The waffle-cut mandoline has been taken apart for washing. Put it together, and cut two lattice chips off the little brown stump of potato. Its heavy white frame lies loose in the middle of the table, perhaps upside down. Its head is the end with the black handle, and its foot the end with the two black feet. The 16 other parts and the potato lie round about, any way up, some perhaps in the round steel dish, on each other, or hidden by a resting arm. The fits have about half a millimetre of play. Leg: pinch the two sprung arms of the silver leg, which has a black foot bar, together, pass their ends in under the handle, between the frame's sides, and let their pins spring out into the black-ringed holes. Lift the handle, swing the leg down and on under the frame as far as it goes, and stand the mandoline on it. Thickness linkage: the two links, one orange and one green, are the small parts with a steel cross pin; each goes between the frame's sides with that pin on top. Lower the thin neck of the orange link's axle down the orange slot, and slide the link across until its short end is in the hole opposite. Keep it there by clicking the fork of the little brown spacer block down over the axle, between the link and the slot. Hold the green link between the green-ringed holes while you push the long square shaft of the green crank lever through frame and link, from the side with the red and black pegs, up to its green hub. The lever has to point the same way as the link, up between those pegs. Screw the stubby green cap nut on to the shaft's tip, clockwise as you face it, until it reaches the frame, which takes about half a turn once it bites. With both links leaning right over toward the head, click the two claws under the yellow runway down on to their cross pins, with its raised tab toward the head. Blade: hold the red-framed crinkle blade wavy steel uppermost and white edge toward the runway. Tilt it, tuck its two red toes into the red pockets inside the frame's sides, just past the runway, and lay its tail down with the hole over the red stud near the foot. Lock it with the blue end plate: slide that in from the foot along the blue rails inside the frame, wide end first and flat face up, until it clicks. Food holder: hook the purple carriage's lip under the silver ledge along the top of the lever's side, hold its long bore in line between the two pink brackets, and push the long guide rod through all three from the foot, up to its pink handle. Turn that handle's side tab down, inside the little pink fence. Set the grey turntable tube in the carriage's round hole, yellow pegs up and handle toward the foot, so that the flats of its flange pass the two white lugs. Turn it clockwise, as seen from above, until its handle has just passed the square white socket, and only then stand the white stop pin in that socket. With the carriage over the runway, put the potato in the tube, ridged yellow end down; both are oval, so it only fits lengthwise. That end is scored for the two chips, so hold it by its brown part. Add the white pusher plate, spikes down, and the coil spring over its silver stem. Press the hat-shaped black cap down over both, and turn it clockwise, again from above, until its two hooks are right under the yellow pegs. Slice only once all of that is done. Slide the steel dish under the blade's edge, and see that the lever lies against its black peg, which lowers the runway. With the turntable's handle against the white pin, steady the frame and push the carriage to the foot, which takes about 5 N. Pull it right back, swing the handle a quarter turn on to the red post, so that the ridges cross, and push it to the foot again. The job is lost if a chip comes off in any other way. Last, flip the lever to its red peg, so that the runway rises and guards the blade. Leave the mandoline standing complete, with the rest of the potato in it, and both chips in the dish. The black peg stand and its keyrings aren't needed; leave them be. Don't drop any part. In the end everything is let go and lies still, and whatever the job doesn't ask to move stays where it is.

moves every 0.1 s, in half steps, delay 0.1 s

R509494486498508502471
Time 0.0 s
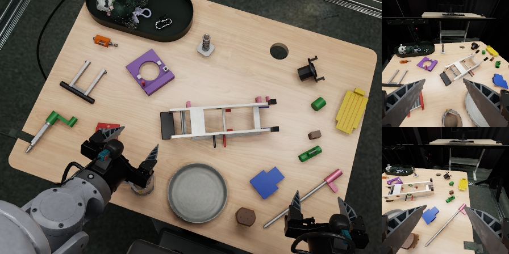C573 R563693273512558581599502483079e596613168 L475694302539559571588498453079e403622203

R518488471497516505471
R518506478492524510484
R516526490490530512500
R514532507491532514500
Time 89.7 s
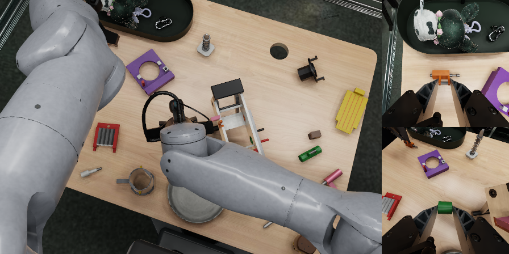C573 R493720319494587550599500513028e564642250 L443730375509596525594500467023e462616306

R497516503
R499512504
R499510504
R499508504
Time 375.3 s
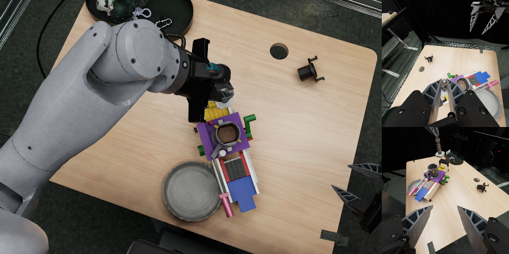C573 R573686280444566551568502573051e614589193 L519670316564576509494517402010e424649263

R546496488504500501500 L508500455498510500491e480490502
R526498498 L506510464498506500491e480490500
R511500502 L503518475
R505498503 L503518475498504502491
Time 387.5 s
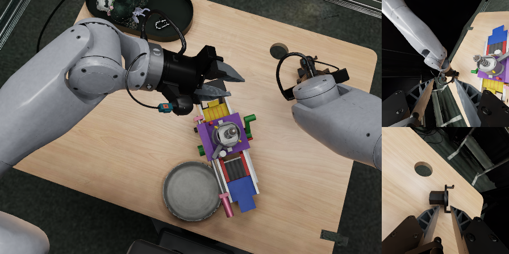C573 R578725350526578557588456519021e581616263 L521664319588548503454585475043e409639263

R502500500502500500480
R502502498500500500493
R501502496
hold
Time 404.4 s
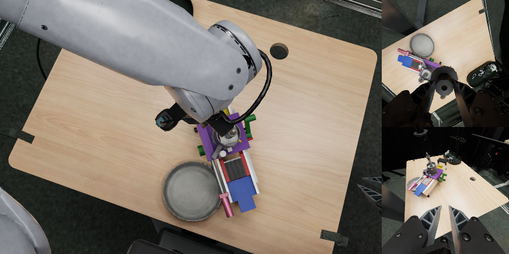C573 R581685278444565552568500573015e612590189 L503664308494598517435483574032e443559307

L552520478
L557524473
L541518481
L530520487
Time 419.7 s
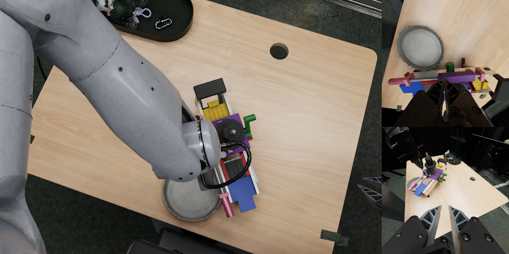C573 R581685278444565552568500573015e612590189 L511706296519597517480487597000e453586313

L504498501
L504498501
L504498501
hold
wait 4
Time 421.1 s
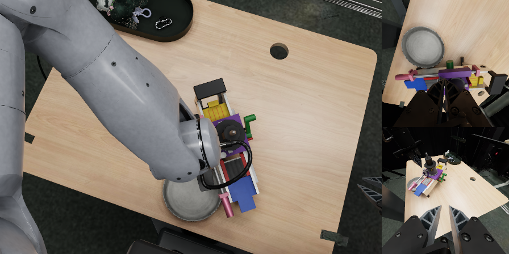C573 R581685278444565552568500573015e612590189 L510701296519597517480487597000e451582313

L487496505
L489496505
L487494505
L487494507
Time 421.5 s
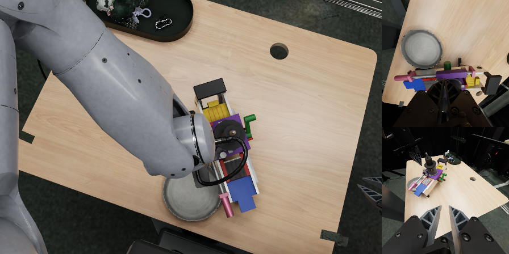C573 R581685278444565552568500573015e612590189 L508699297519597517480487597000e449581313

L489496507
L492498502
L496500499
L496500501
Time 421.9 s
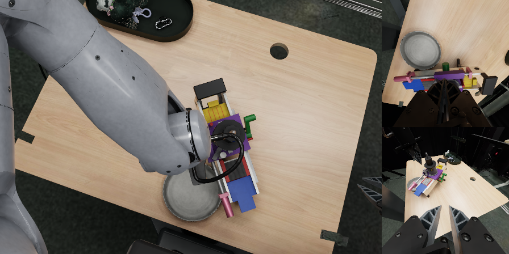C573 R581685278444565552568500573015e612590189 L507699298519597517480487597000e447579313

hold
hold
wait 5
L502512500
L505524503
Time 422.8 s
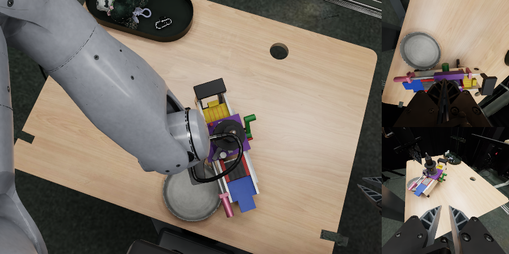C573 R581685278444565552568500573015e612590189 L507699298519597517480487597000e447580313

L505532503
L505530503
L504520499
L508510492
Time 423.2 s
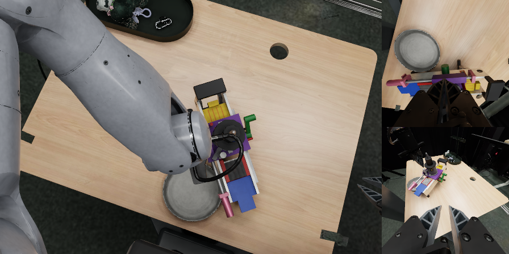C573 R581685278444565552568500573015e612590189 L507704299519597517480487597000e449583313

L512506489
L516502488
L514502491
L511502493
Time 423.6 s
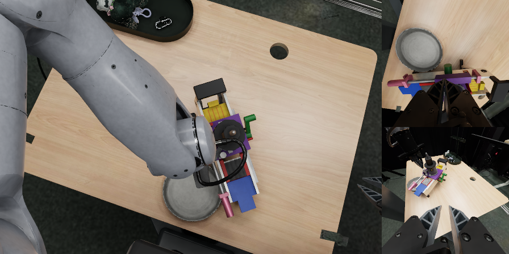C573 R581685278444565552568500573015e612590189 L509705297519597517480487597000e451585313

L511502493
L513500493
L513500493
L509502496
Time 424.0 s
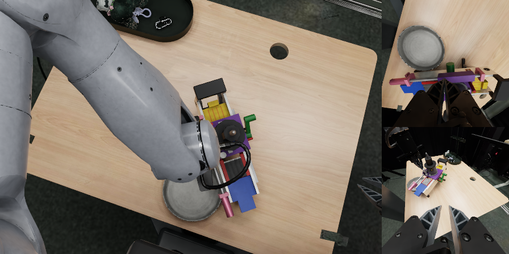C573 R581685278444565552568500573015e612590189 L510705296519597517480487597000e453586313

L507502496
L506500499
L504498499
hold
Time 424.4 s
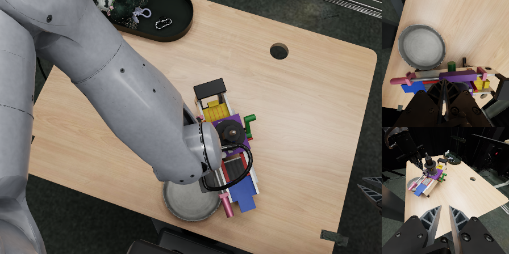C573 R581685278444565552568500573015e612590189 L511705295519597517480487597000e453586313

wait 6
L497484497
L494466493
L489470505
L487484513
L484492512
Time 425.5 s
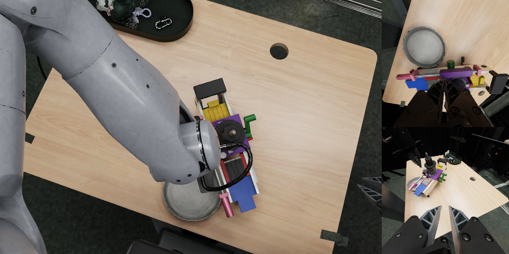C573 R581685278444565552568500573015e612590189 L510701295519597517480487597000e451583313

L486494509
L487496507
L489496507
L489496507
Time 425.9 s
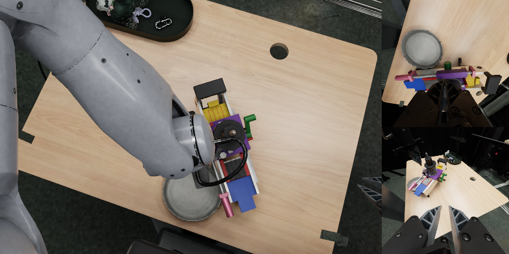C573 R581685278444565552568500573015e612590189 L508699296519597517480487597000e449581313

L488496509
L489498507
L494500501
hold
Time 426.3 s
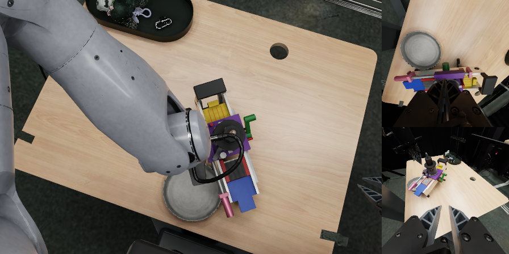C573 R581685278444565552568500573015e612590189 L507698298519597517480487597000e447580313

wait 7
L501512504
L503524505
L505532505
L507530503
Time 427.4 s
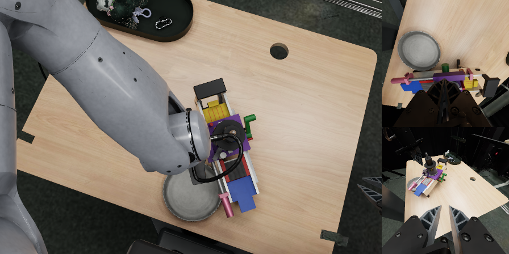C573 R581685278444565552568500573015e612590189 L507701298519597517480487597000e448581313

L504520501
L507510494
L512506489
L514502489
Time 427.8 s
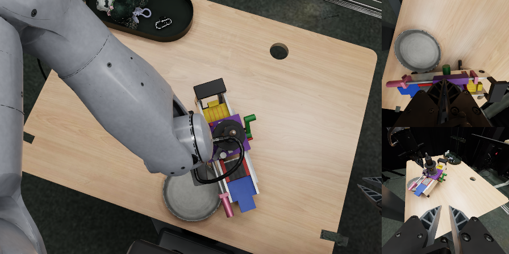C573 R581685278444565552568500573015e612590189 L508705298519597517480487597000e450584313

L514502491
L511502493
L511500493
L513500495
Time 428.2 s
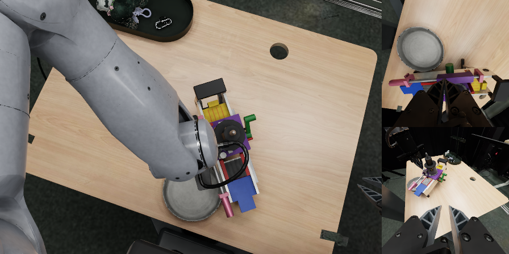C573 R581685278444565552568500573015e612590189 L510705296519597517481487597000e452585313

L513502493
L509502496
L506500499
L504498501
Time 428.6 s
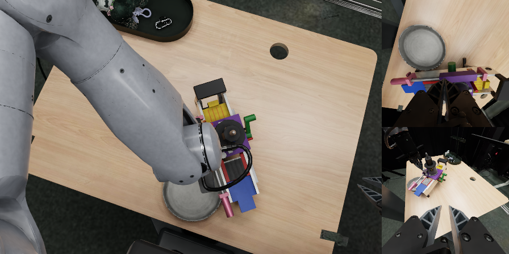C573 R581685278444565552568500573015e612590189 L511706295519597516481487597000e454586313

L504498501
L504500501
L504500501
L504500501
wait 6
L498488498
L495476495
L487458495500496498522
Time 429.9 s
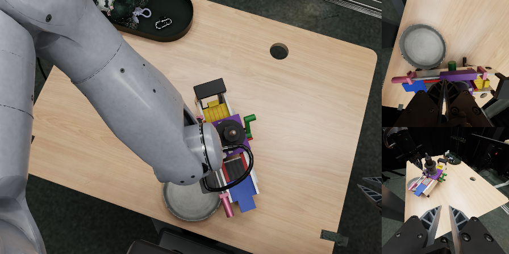C573 R581685278444565552568500573015e612590189 L511704294519597517480487597000e452585313

L478446493497492497522
L466466493492480494514
L457492493488472490500
L447516491486470491500
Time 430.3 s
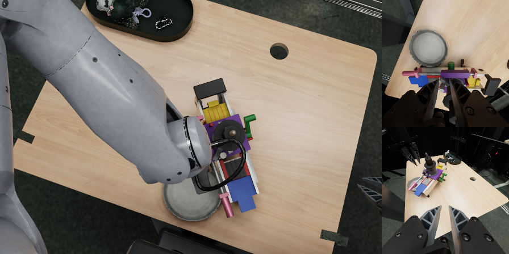C573 R581685278444565552568500573015e612590189 L507697293521597515470492595021e444581312

L447526491485468489500
L446534489484468491500e424532482
L446538489484470491500
L449542491483468489500
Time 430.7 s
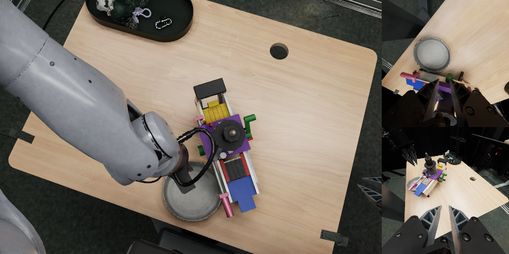C573 R581685278444565552568500573015e612590189 L496703292527596510447507585021e429586309

L447546491484468491500
L453552492486470491500
L459550493486474493500
L468538493489482496500
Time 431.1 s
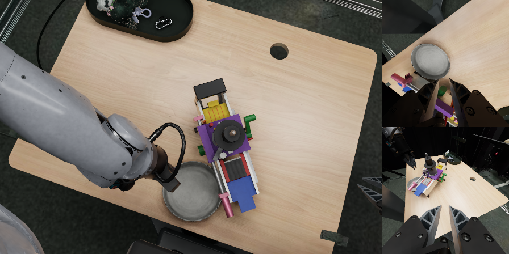C573 R581685278444565552568500573015e612590189 L489711291533594506433518572021e420592305

L485534497496488499500
L495532497498494498500
L501528496498496498500
L502522498
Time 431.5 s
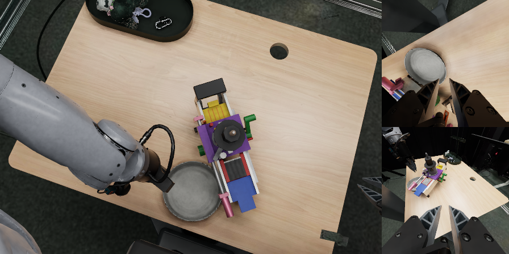C573 R581685278444565552568500573015e612590189 L486718290534594506428522566021e419596304

L502518498498498498500
L502514498
L502512498
L502512498498498498500
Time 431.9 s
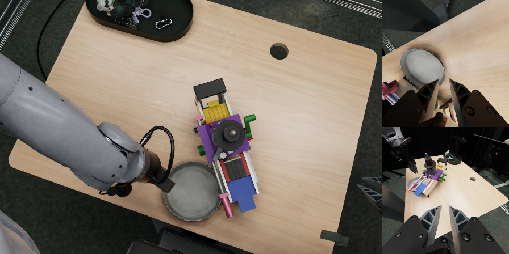C573 R581685278444565552568500573015e612590189 L486721290534594506427522564021e420599304

L502512498
L502512500
L502508498
hold
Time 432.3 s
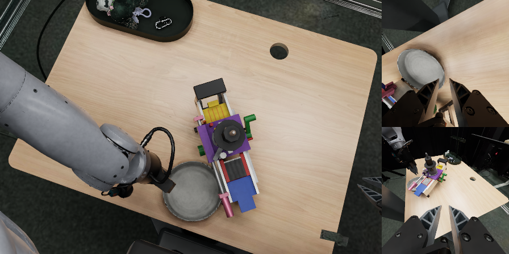C573 R581685278444565552568500573015e612590189 L486724290534594505426523564021e421601305

hold
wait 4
L505512503500504498500
L509522504500506498500
L505518505
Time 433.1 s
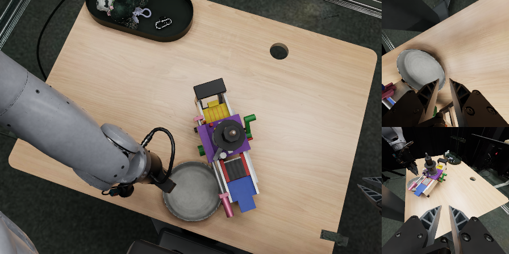C573 R581685278444565552568500573015e612590189 L487725290535593505428524565021e422602305

L506514501
L506514501
L508512500
L506510501
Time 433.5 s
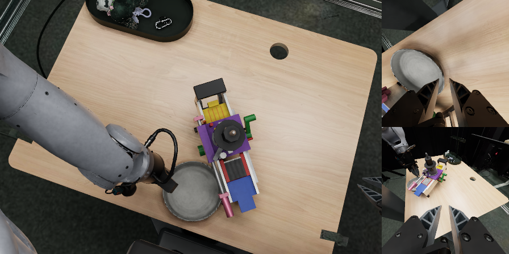C573 R581685278444565552568500573015e612590189 L488729291535593504428524566021e424604305

L504508501
L504508499
L506510501
L506510501
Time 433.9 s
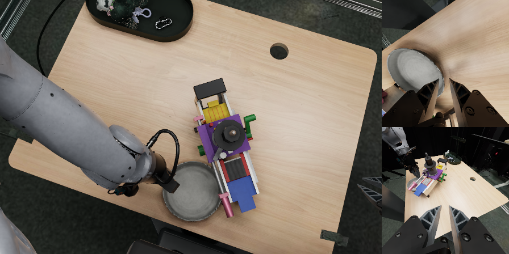C573 R581685278444565552568500573015e612590189 L489731291535593504428524566021e425606305

L504504499
L502500500
L500500500500502500479
L500500500500502500479
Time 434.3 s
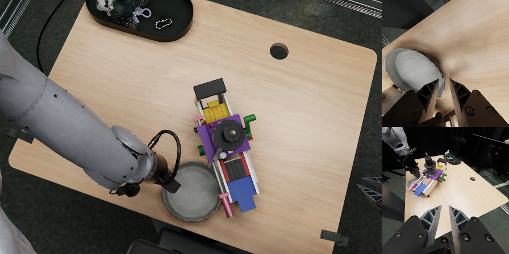C573 R581685278444565552568500573015e612590189 L490731291536593504429524566015e426606305

L500500500500500500492
L498500500500500500495
L498500500500500500495
L498500500500500500495
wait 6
